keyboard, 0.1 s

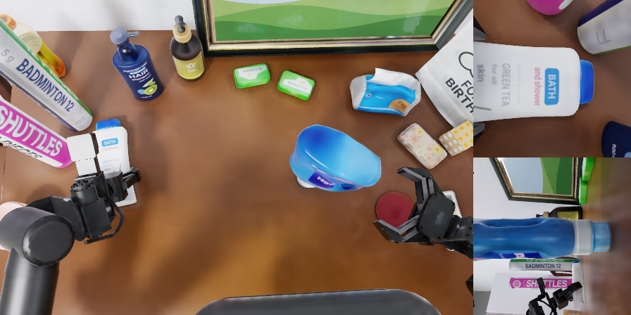R 275 661 112, -86 -1 50, -50 -1 -86, 107. L -285 810 173, -10 87 48, 98 0 20, 83. Camera 827, 0 97 26, 100 0 0

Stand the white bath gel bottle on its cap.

R> x1 L> r4 s1 x41
